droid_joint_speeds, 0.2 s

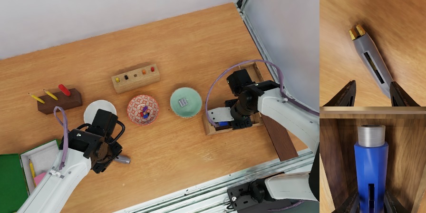R joints 0 94 53 -51 0 -84, 251 -307 23, -5 1 -100, 99 -11 -5, 24. L joints -33 100 68 -60 0 -65, 252 142 60, -2 2 -100, 53 -85 -3, 39. Camera 153 -3 759, 29 -9 -95, -29 -96 0

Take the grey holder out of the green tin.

[0.00, 0.00, 0.00, 0.00, 0.00, 0.00, 0.86, 0.00, -0.03, -0.01, 0.01, 0.01, 1.29, 0.57]
